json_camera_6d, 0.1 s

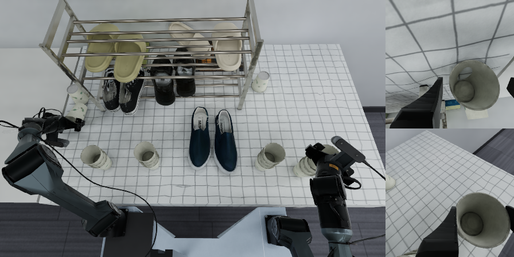R 429 85 668, 53 -25 81, 70 67 -25, 72. L -529 -34 924, 2 -16 99, -98 -19 -1, 98. Camera 869, -2 -41 -91
{"right": {"position": [0.429, 0.085, 0.668], "rotation": [0.477, -0.699, -0.533, 0.699, 0.669, -0.252], "gripper": 0.072}, "left": {"position": [-0.529, -0.034, 0.924], "rotation": [-0.188, 0.969, 0.164, -0.982, -0.188, -0.010], "gripper": 0.098}}

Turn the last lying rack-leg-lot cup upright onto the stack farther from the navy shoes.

{"right": {"position": [0.429, 0.094, 0.693], "rotation": [0.486, -0.685, -0.542, 0.695, 0.680, -0.236], "gripper": 0.070}, "left": {"position": [-0.526, -0.032, 0.935], "rotation": [-0.191, 0.967, 0.169, -0.981, -0.193, -0.003], "gripper": 0.099}}
